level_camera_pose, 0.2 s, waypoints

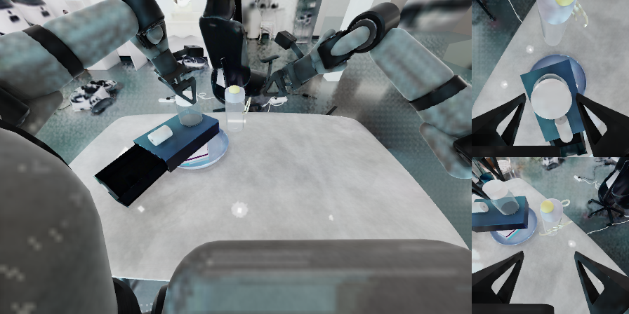R 119 220 515, -59 67 46, 63 2 78, 89. L -158 242 511, 27 94 21, 62 0 -78, 88. Base. Camera 447, 0 72 70, 100 0 0
R530555379441567546563502578089 L460561378527594521562500422088 B500500500

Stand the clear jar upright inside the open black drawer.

R530555379441567546562502578090 L461560378527594521562500422087
